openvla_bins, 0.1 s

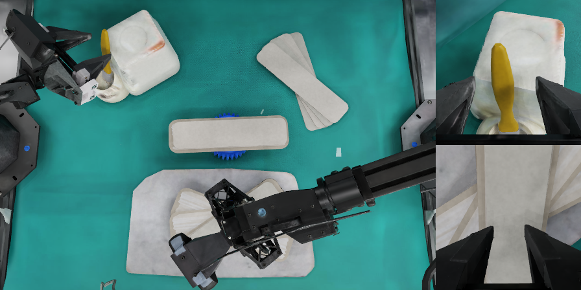R 39 143 708, -2 22 98, -61 -78 16, 25. L -224 -179 708, 63 -53 57, 70 71 -10, 50. Camera 811, 0 -20 -98

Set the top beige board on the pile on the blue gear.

137 122 129 127 127 129 89 125 132 125 128 127 128 182
